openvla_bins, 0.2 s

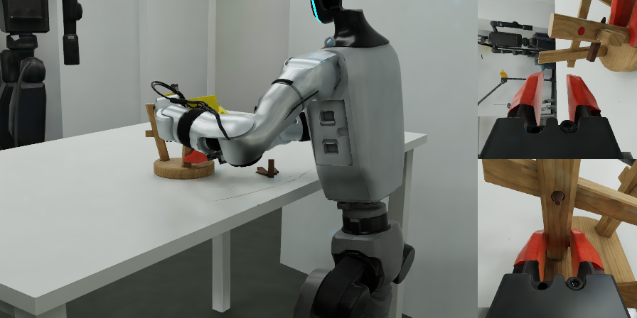R -109 -7 1365, -96 26 -7, -18 -44 88, 19. L -136 -92 1280, -12 -5 99, 19 98 7, 20. Camera 352, 1 -97 -23

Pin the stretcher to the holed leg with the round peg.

125 127 131 128 111 123 0 133 112 110 109 129 92 59
